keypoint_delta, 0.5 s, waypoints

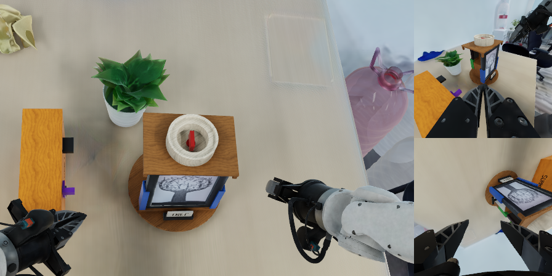R 337 943 409, -25 82 52, -94 -34 9, 66. L -52 938 318, 66 50 56, 65 0 -76, 0. Camera 1170, 17 87 47, 98 -19 0

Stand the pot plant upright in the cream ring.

R592421522474498508482463521 L500500500500500500500500500
